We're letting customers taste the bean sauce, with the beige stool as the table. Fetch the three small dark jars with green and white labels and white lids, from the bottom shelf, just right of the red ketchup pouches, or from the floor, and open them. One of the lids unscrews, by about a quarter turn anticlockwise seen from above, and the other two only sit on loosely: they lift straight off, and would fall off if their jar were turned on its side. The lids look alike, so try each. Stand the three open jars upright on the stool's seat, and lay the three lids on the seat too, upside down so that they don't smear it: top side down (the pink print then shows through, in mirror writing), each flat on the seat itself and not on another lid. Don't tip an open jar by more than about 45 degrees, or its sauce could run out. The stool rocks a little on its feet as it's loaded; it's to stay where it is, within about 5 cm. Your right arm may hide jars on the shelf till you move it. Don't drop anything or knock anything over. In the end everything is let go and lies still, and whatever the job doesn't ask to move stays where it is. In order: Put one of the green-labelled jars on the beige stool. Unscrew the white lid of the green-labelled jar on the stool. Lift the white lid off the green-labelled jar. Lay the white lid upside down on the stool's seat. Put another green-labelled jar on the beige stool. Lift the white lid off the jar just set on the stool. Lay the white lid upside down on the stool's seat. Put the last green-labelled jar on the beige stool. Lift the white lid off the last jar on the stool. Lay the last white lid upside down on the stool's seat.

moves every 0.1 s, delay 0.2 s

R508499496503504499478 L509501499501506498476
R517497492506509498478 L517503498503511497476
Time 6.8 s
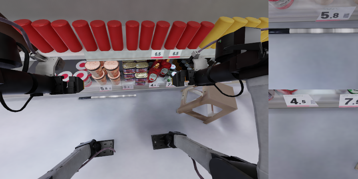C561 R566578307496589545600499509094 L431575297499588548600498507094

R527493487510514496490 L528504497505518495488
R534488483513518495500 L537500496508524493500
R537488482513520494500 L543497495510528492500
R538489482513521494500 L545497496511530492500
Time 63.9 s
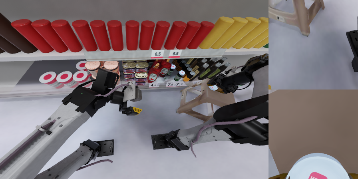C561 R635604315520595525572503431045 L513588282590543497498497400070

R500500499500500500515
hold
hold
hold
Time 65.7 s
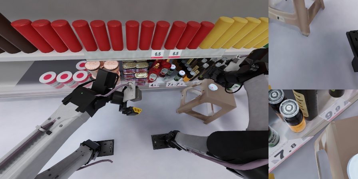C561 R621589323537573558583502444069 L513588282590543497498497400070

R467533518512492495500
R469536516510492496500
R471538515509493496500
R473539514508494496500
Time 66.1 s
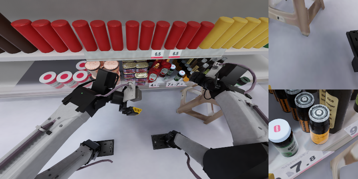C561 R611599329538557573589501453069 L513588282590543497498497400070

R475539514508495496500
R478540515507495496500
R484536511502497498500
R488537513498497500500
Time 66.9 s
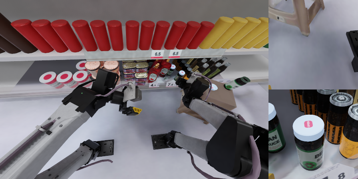C561 R602615338536535587593499462069 L513588282590543497498497400070

R497512514
R498510516
R499504519
R500497521
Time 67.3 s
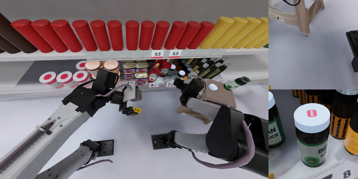C561 R601621340535538586593498463069 L513588282590543497498497400070

R500495521503498499500
R499497521
R499499520
R498498517
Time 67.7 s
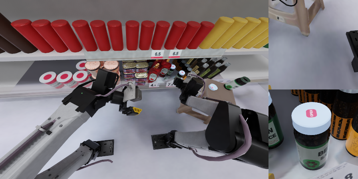C561 R602621343535538586593498463069 L513588282590543497498497400070

R497496514
R496497513
R496497513
R496497513
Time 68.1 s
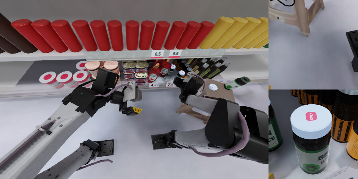C561 R603622344535538586593498463069 L513588282590543497498497400070

R496497513
R497498509
R498499505
R499500503
R499500502
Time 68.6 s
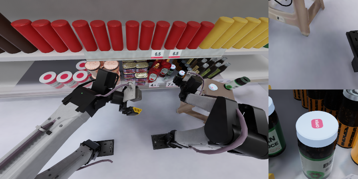C561 R602621347534537587593498464069 L513588282590543497498497400070

hold
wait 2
R501504506
R504509511
R505514515
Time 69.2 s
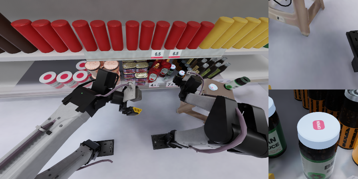C561 R602621347534536587593498464069 L513588282590543497498497400070

R506517516
R506516516
R507515516
R506514515
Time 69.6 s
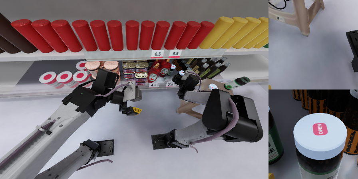C561 R604625353534536587593498464069 L513588282590543497498497400070

R506513513
R505511510
R503507506
R503506505
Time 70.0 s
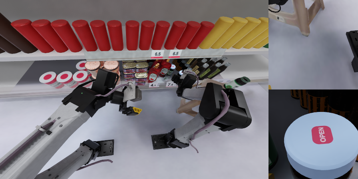C561 R606630358534536587593498464069 L513588282590543497498497400070

R503505505
R503507505
R503508505
R503508505
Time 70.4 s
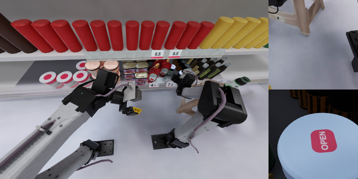C561 R607632360534536587593498464069 L513588282590543497498497400070

R503506504
R502504502
R501503500
R501502499
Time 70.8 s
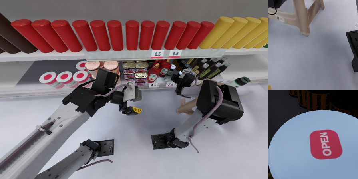C561 R608633362534536587593498464069 L513588282590543497498497400070

R501503499
R501503499
R501503499
R501502499
hold
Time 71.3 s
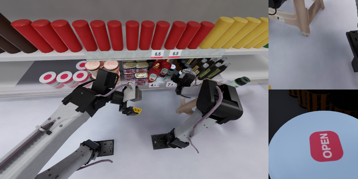C561 R608634362534536587593498464069 L513588282590543497498497400070

hold
R501501499500501501465
R501501499500501501465
R501501499499500501484
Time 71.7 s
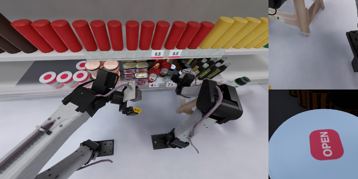C561 R608634362534536587593498464060 L513588282590543497498497400070

R500501499499500500491
R500501499500500500491
R500501499500500501491
R500491499
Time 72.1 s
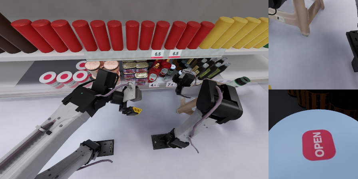C561 R608634362534536587593498464044 L513588282590543497498497400070

R500481500
R497467497
R496454494
R491450486505500498490
R487445481508500497490
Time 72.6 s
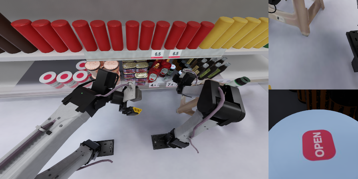C561 R607633361533542584593498464044 L513588282590543497498497400070

R482449472509500497490
R477459468508500498490
R476469465506501498490
R477474464506501498490
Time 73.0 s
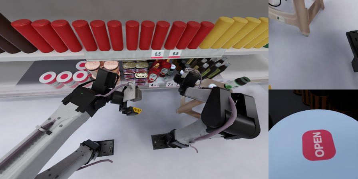C561 R603625354532542585594498465044 L513588282590543497498497400070

R478473465506501498490
R479473465507500499490
R477473467507496499490
R474475468507492499490
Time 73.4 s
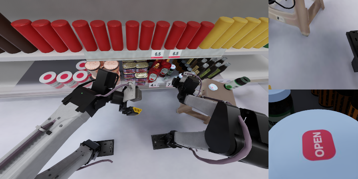C561 R595622342531542585594497467044 L513588282590543497498497400070

R468477471506485499490
R463479474506479499490
R460480476506474499490
R459481476506472499490
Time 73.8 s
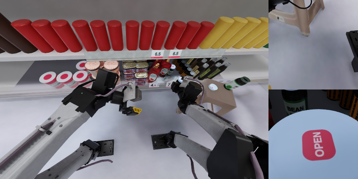C561 R588619331524542587596499474044 L513588282590543497498497400070

R459482474506472499490
R459482474507472498490
R458482473507471498490
R459483473507471498490
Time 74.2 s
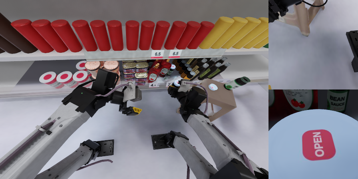C561 R576617323500542591600501499044 L513588282590543497498497400070

R458484472508470499490
R458484472508470499490
R457485471507470499490
R457485471508469499490
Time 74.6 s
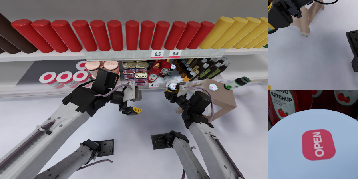C561 R565615314476542588597503525044 L513588282590543497498497400070

R458482472510470499490
R460478472511470499490
R460476472512470499490
R459472473513469499490
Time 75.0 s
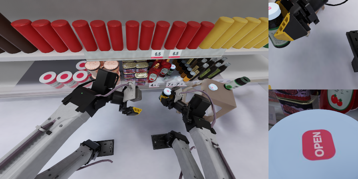C561 R553616304453543577587507549044 L513588282590543497498497400070

R460468475515469499490
R458468474515468500490
R458470473515468501490
R460472472514469502490
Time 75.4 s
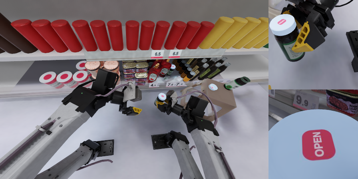C561 R543615295434543562571510569044 L513588282590543497498497400070

R471474481514477502490
R474476484513480503490
R475478484510481504490
R474479482508481505490
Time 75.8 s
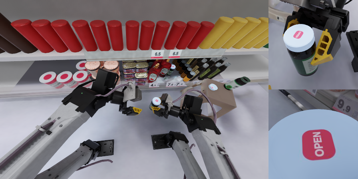C561 R533612288421542545552505586044 L513588282590543497498497400070

R480480487508485505490
R482480492507489505490
R482481495506491505490
R482482496505493505490
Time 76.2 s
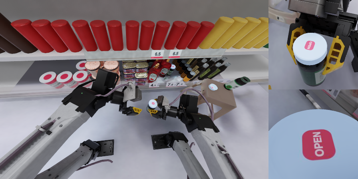C561 R527612284416541535539503592044 L513588282590543497498497400070

R485485496503495505490
R487487496501496505490
R487490495500496505490
R487491494500496504490
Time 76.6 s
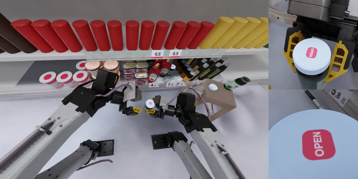C561 R523610284413539531533500594044 L513588282590543497498497400070

R489493493500497504490
R493495494500497504490
R495496494500498503490
R496496493500497503490
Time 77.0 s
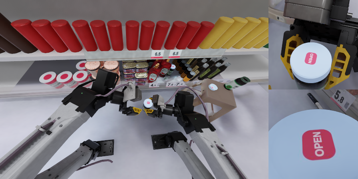C561 R520608284412538529532500595044 L513588282590543497498497400070

R496496493501497503490
R496496494501497503490
R496497494500497503490
R497497495500498503490
